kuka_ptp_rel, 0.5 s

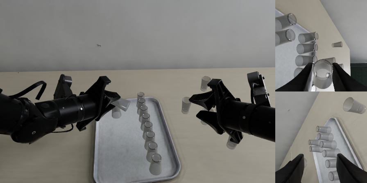R joints 5 90 -23 -44 -39 97, 333 -166 150, 73 53 -43, -18 -46 -87, 45. L joints -29 105 -41 19 -36 -83, 383 53 131, 70 -58 -41, 10 -49 87, 25. Camera 6 -21 462, 78 1 -63, 0 -100 -2

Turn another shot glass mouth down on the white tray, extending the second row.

R: PTP_REL {A1 -5.77, A2 -4.49, A3 2.80, A4 -0.50, A5 8.31, A6 -19.26}
R: GRIP(45.3)
L: PTP_REL {A1 -3.28, A2 3.42, A3 -4.97, A4 -14.03, A5 9.63, A6 29.69}
L: GRIP(21.3)
